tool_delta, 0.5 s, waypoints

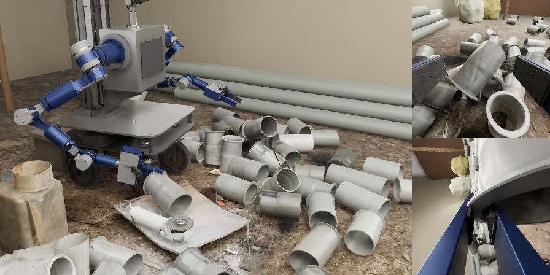R -193 742 1596, 97 22 -8, -21 97 7, 12. L 165 601 2208, 87 36 -34, -35 -3 -94, 86. Camera 967, 0 34 94, 100 0 0

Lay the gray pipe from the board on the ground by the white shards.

R506493504500500500488 L500500500500500500500
